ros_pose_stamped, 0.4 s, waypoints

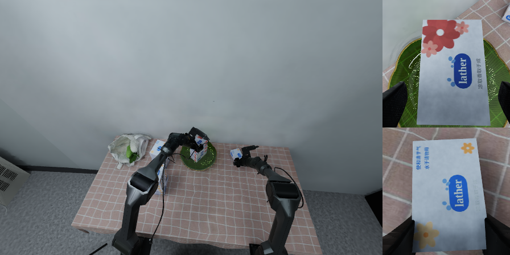R 492 -259 28, 53 17 -83, 29 -96 -1, 55. L 501 35 173, 44 -40 -80, -65 -76 2, 87. Camera -43 29 962, 65 4 -76, 7 -100 1
right_pose: {position: {x: 0.4921, y: -0.2592, z: 0.0278}, orientation: {x: -0.946, y: -0.141, z: -0.288, w: 0.047}}
right_gripper: {position: 0.0554}
left_pose: {position: {x: 0.5008, y: 0.0348, z: 0.1727}, orientation: {x: 0.890, y: -0.329, z: 0.293, w: 0.117}}
left_gripper: {position: 0.0870}

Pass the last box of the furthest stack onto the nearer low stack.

right_pose: {position: {x: 0.4308, y: -0.1742, z: 0.1257}, orientation: {x: -0.867, y: -0.386, z: -0.305, w: 0.081}}
right_gripper: {position: 0.0150}
left_pose: {position: {x: 0.4394, y: 0.0457, z: 0.2244}, orientation: {x: 0.800, y: -0.503, z: 0.301, w: 0.130}}
left_gripper: {position: 0.0993}
